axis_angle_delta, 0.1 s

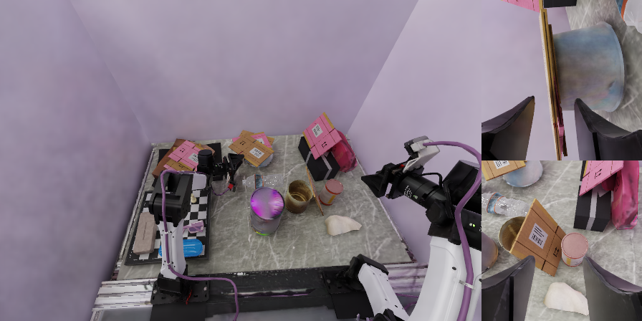R 220 -313 347, 90 26 -34, 28 -96 0, 48. L 494 65 110, 24 -96 -17, -5 17 -98, 40. Camera -82 72 826, 63 -1 -78, -5 -100 -3

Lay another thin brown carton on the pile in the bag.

right position: 0.0 0.0 0.0; rotation: 0.77 0.62 0.15 0.1; gripper: 4.8
left position: 0.3 -0.6 0.1; rotation: -0.60 -0.78 0.16 0.1; gripper: 3.4
